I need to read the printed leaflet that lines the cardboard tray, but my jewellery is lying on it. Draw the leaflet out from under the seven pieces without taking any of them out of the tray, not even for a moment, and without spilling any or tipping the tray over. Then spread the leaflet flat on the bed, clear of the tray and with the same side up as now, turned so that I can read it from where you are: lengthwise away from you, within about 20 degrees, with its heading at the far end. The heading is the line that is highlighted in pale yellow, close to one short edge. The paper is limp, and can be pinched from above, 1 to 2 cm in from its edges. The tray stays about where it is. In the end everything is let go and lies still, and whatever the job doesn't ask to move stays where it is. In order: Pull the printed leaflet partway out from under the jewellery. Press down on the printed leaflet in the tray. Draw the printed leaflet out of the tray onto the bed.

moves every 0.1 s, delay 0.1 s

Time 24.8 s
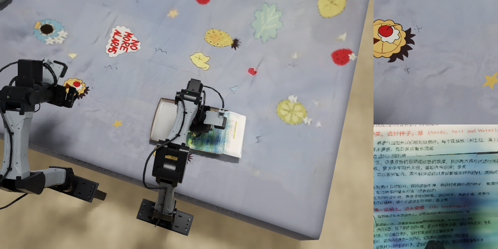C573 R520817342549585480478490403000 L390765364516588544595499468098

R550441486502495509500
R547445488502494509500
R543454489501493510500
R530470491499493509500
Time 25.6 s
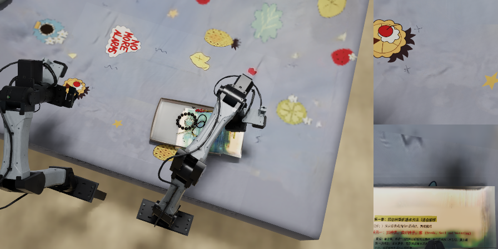C573 R544795336533593484482489402000 L390765364516588544595499468098

R504489500502499498500
R505490501502499497500
R505490501503499496500
R505490501503499496500
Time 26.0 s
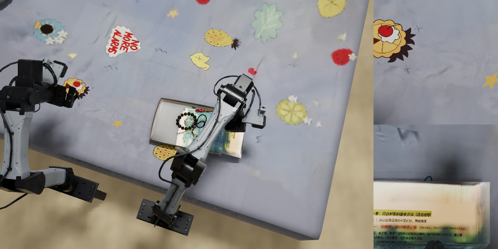C573 R543795336532593483484487402000 L390765364516588544595499468098

R505491501503500496500
R504491501502500497500
R503492500502500497500
R502492500502500497500
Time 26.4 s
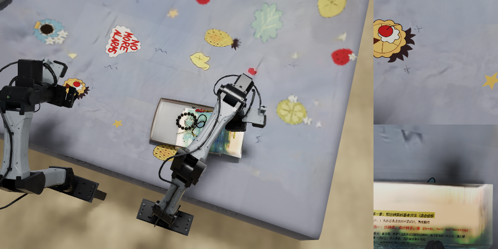C573 R543794337533593484485489402000 L390765364516588544595499468098

R501495499
R501496498
R500498497
R499501498
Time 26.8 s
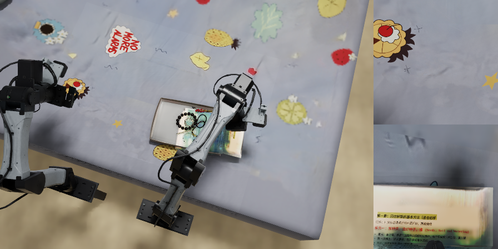C573 R544792336535593486485491402000 L390765364516588544595499468098

R499503499
R500503500
R500502500
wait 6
R501506499500500503540
R501511499500501505540
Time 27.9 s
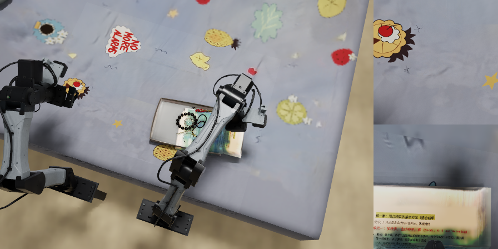C573 R544792336535593485485490402007 L390765364516588544595499468098

R503525498501501510540
R504537498502502515525
R505550499503502520518
R506556501504502523506
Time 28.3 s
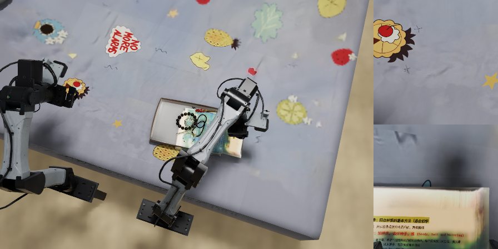C573 R545798333528595485483489402061 L390765364516588544595499468098

R505560504505502524500
R503560505506501524500
R498551505506500520500
R496543506505500516500
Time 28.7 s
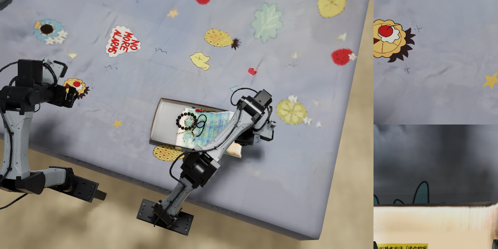C573 R549814332508599487481488403064 L390765364516588544595499468098

R493533507504499511500
R493527508504499508500
R492525506503499506500
R493522505502500505500
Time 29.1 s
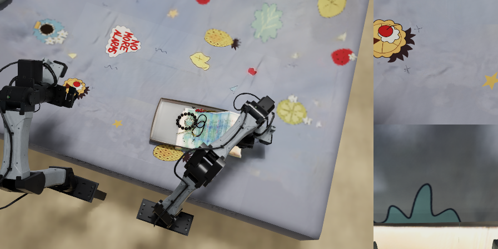C573 R548822332499599489482489402064 L390765364516588544595499468098

R495517505502500503500
R496513506502500503500
R496510505502500503500
R496507504502500503500
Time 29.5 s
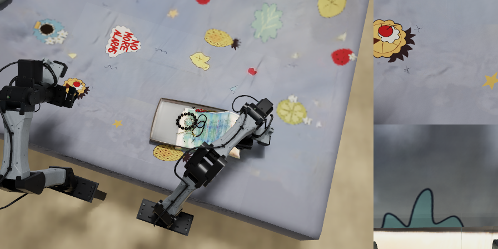C573 R547826332499599490482490402064 L390765364516588544595499468098

R496506503501500503500
R495505503501500503500
R496504503501500503500
R496504503501500503500
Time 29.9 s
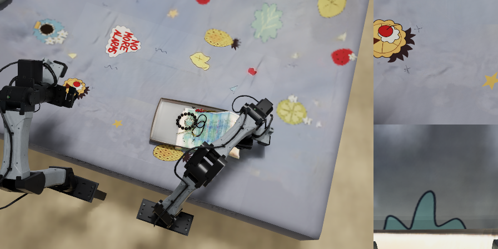C573 R547827332499600490482490402064 L390765364516588544595499468098

R496504502501500503500
R497504501
R498504500
R498504500
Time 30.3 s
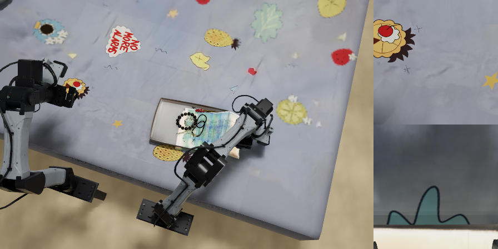C573 R547827333497600492482492402064 L390765364516588544595499468098

R499504500
R499503499
R500502499
hold
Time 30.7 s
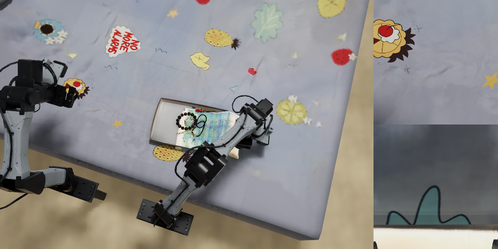C573 R546827333496600492482491402064 L390765364516588544595499468098

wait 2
R500500499500500501500
R499500499500501502500
R498501500500501505500
R497501500501501508500
R498500501502501510500
R498498500503501511500
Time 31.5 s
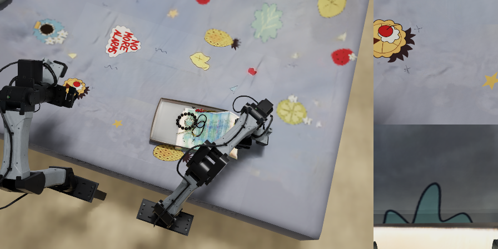C573 R545829333491599491483490402064 L390765364516588544595499468098

R498497500503501512500
R496496500503501512500
R495496500502501510500
R495496499501501508500
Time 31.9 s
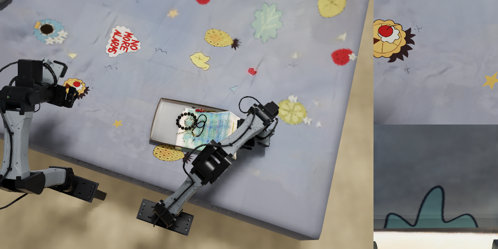C573 R546830333480598494483491402064 L390765364516588544595499468098

R496494499501501505500
R498494499501501503500
R499494499
R500495499
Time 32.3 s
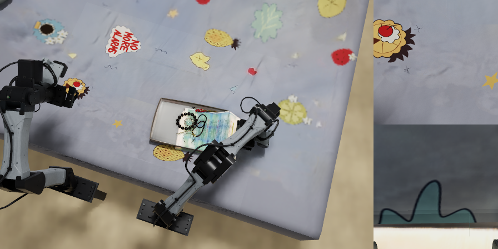C573 R545830333476597494483490402064 L390765364516588544595499468098

R501495500
R501497500
R500498500
hold
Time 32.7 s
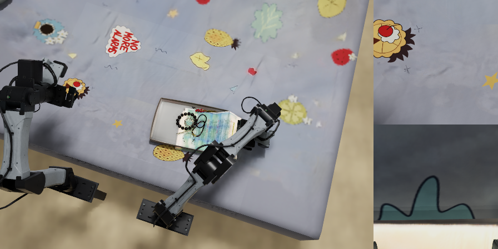C573 R545829333475597495482490402064 L390765364516588544595499468098

hold
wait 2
R499501500500500500460
R499501500500500500460
R498502500500500500460
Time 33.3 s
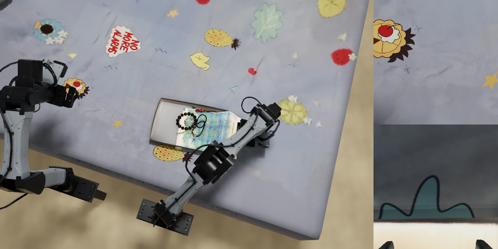C573 R545829333475597495482490402035 L390765364516588544595499468098

R497503500500500500475
R498503500500500500487
R499501502
R500499503
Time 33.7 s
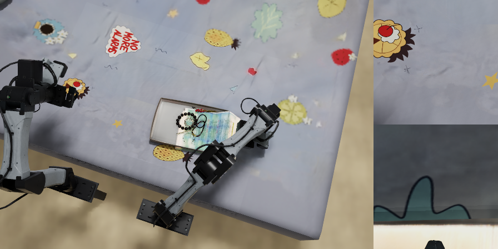C573 R544830332474596494482489402000 L390765364516588544595499468098

R500499503
R500499503
R500499503
R501499502
R501498501
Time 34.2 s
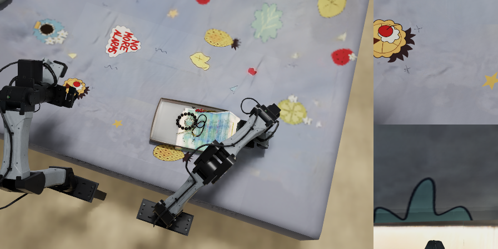C573 R544831332474596494482489402000 L390765364516588544595499468098

R501498501
R500498501
R500498500
R500498500
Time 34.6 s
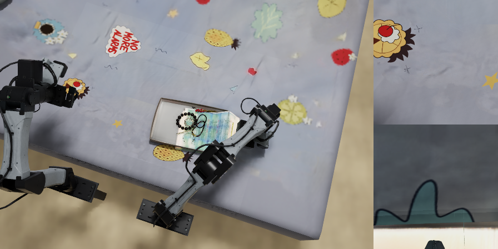C573 R544831332474596494482490402000 L390765364516588544595499468098

R500497500
R500497500
R500497500
R500497500
R501497501
R501498501
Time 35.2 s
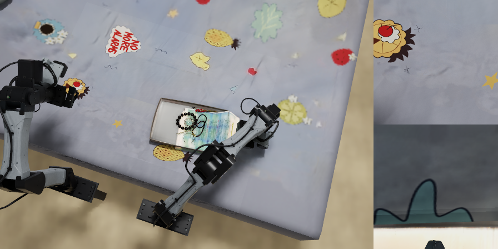C573 R544831332474597494482490402000 L390765364516588544595499468098

R500499500
hold
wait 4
R501496500501499499540
R502492500502498499540
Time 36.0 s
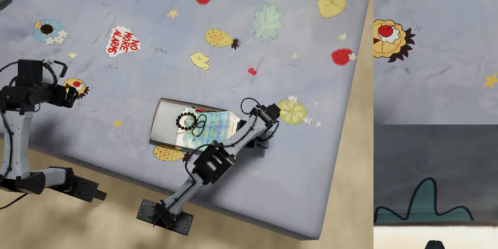C573 R544830332475597495482490402007 L390765364516588544595499468098

R503483500506495498540
R505476500508492498539
R506472502514487497531
R508471502518483497513
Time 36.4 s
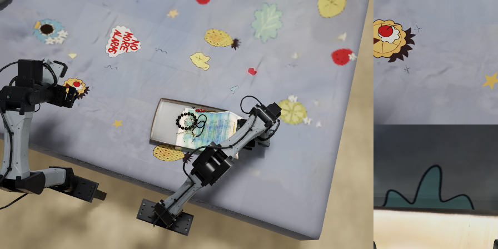C573 R545825333477597499486496401071 L390765364516588544595499468098

R510476504523478496500
R510484506527474495500
R509493509530471494500
R511496514533469493500
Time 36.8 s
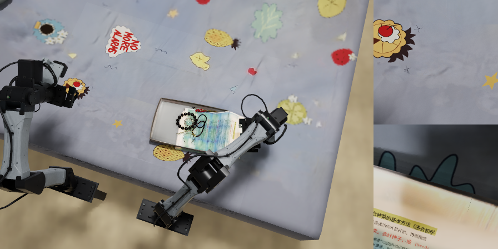C573 R547817332480597516504517402078 L390765364516588544595499468098

R512497517535467491500
R512495519537467490500
R509497517537467490500
R507497516538467490500
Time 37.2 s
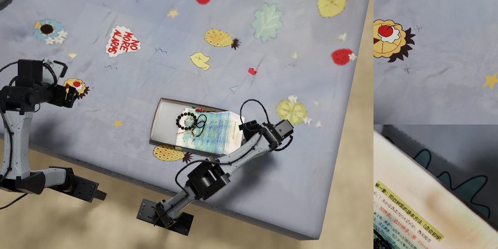C573 R549816334478590538530544415078 L390765364516588544595499468098

R505499515539467489500
R503501513539467489500
R501504512536469490500
R499507511533472492500
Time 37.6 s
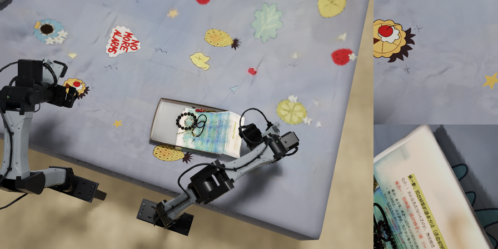C573 R550814335471576558556563446078 L390765364516588544595499468098

R498513510526478496500
R499512508520483498500
R500507507514489499500
R501504506510494500500
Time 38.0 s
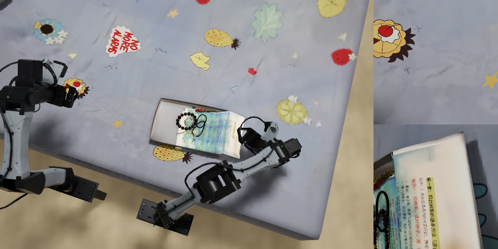C573 R550816336463565566569567472078 L390765364516588544595499468098

R501505504507496501500
R501507503505498502500
R501508503504499503500
R502508503503499503500
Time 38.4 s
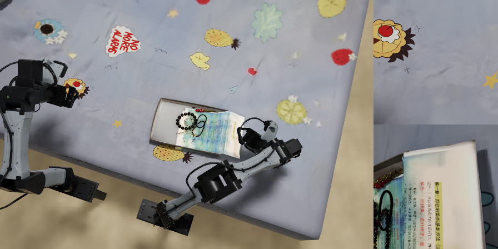C573 R550815337461562568571567479078 L390765364516588544595499468098

R501507502
R501503501
hold
hold
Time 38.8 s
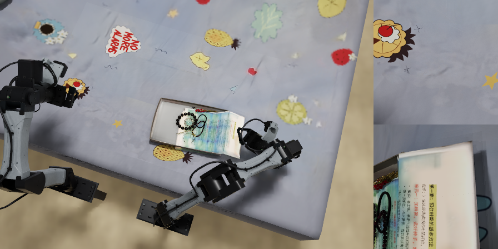C573 R550817338459560569570569481078 L390765364516588544595499468098

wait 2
R498502500
R495505500
R489512501
R484518501
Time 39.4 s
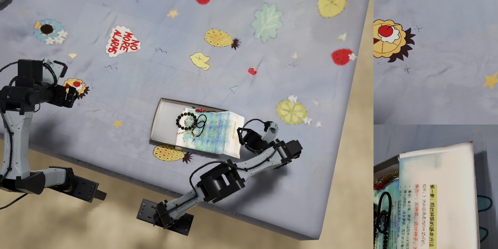C573 R550818338459559569569570481078 L390765364516588544595499468098

R482517502
R484511505501501496500
R487502508502500494500
R491497508502500494500
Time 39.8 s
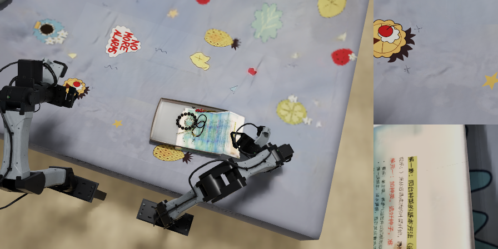C573 R544827336457559568566572479078 L390765364516588544595499468098

R496490507502500495500
R497487505502501496500
R497481505501501497500
R496477505501500497500
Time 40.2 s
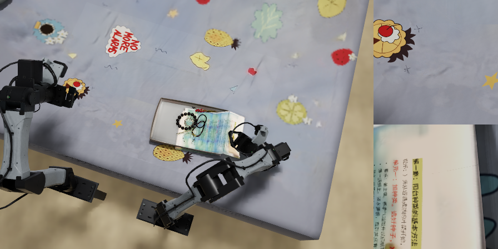C573 R543827337459559569568571480078 L390765364516588544595499468098

R496474505
R496472505
R496471505
R494470505
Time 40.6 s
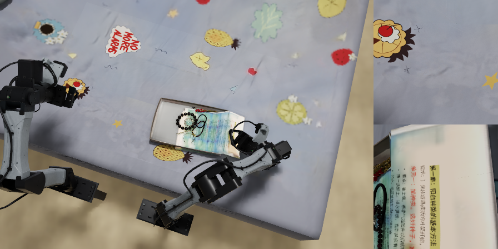C573 R543823338459559569568570480078 L390765364516588544595499468098

R494473504
R494477504
R495482504
R495485503
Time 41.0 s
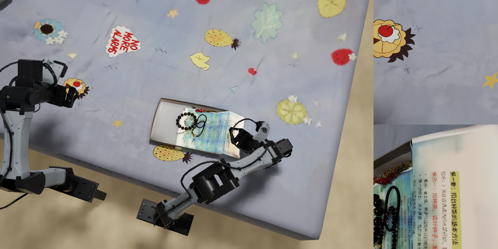C573 R543819338459560569568570480078 L390765364516588544595499468098

R495486503
R496486504
R496486504
R497486504
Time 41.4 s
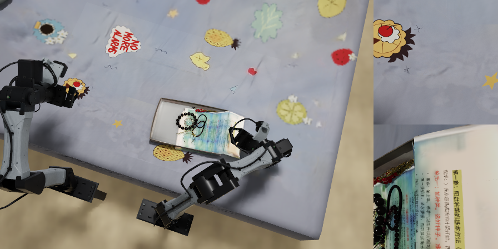C573 R542818338459559569568571480078 L390765364516588544595499468098

R497488503
R499494501
hold
R500503500
